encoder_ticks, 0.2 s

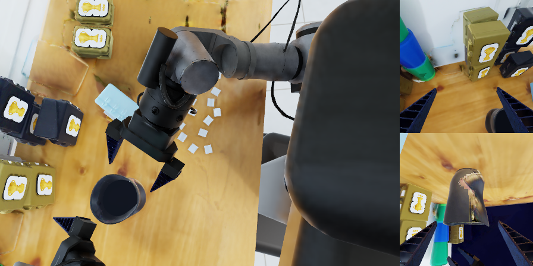R joints -12 -8 14 -115 -46 77 45, 341 44 139, 25 70 -67, -94 34 0, 103. L joints -8 9 6 -138 15 83 92, 442 209 229, 81 -15 -57, -17 -99 2, 103. Camera 197 41 873, 4 -15 -99, -97 -24 0
1906,1955,2206,743,1521,2929,2555,103,1953,2147,2121,481,2222,2988,3091,103

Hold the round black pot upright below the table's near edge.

1887,1979,2228,815,1543,2883,2533,103,1953,2147,2121,481,2222,2988,3091,103
